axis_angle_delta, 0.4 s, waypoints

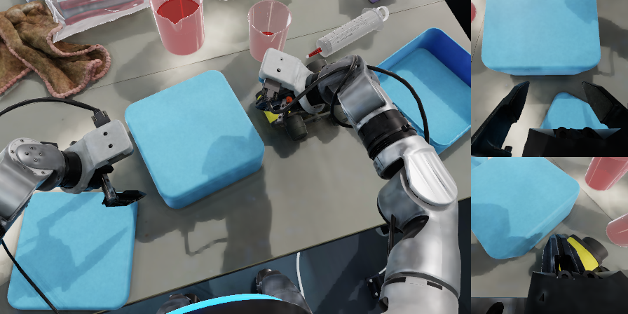R 404 -128 64, 33 63 -70, 88 -48 -2, 0. L 332 106 69, 13 -57 -81, -97 -23 1, 81. Camera 87 -9 667, 36 -8 -93, -23 -97 0

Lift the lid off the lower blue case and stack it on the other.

right position: 0.0 1.0 0.0; rotation: 0.98 -0.16 -0.10 0.3
left position: 0.3 -0.8 -0.1; rotation: -0.48 0.44 -0.76 0.2; gripper: 8.2
